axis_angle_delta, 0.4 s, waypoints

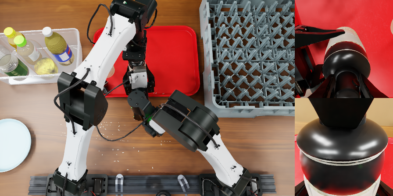R 404 53 57, 99 10 -14, 10 -99 2, 62. L 410 52 136, 2 -1 -100, 100 -8 2, 28. Camera 18 5 889, 31 1 -95, -1 -100 -2

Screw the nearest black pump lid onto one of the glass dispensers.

right position: 0.0 0.0 0.0; rotation: 0.19 -0.03 -0.98 0.1; gripper: 2.1
left position: -0.4 0.1 -1.6; rotation: 0.02 0.02 -1.00 45.0; gripper: 2.4
